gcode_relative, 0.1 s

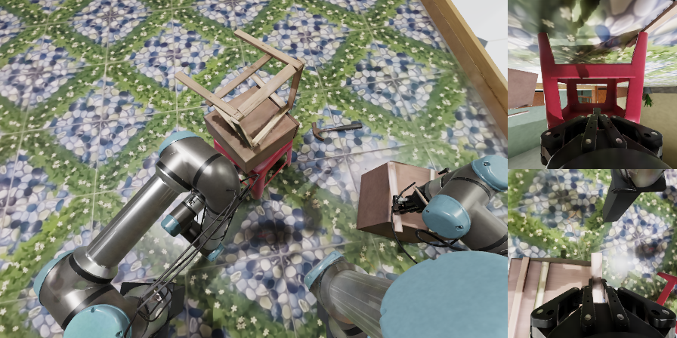R 321 -477 307, -5 8 -100, 12 99 7, 21. L 494 93 192, 78 -62 -10, 62 78 1, 1. Camera 165 -26 1056, 36 2 -93, 3 -100 -1

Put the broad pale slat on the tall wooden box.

T1 G91 G1 X1.7 Y-11.6 Z-9.1 A-0.7 B-0.2 C-0.6 S0.5
T2 G91 G1 X-0.7 Y11.3 Z-6.8 A4.8 B3.7 C-1.0 S15.7
